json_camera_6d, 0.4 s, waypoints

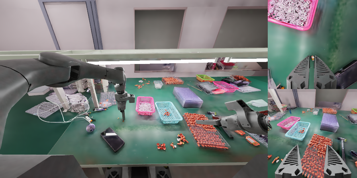R 449 192 564, -18 27 95, 97 -13 22, 118. L -82 232 738, 2 88 47, 18 46 -87, 19. Base. Camera 570, -1 -88 -47
{"right": {"position": [0.449, 0.192, 0.564], "rotation": [-0.184, -0.953, 0.239, 0.967, -0.131, 0.221], "gripper": 0.118}, "left": {"position": [-0.082, 0.232, 0.738], "rotation": [0.984, -0.106, 0.146, 0.179, 0.462, -0.869], "gripper": 0.019}, "base": [0.000, 0.000, 0.000]}

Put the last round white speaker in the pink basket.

{"right": {"position": [0.449, 0.192, 0.564], "rotation": [-0.183, -0.953, 0.241, 0.966, -0.130, 0.221], "gripper": 0.118}, "left": {"position": [-0.082, 0.236, 0.739], "rotation": [0.984, -0.105, 0.147, 0.179, 0.462, -0.869], "gripper": 0.021}, "base": [0.000, 0.000, 0.000]}
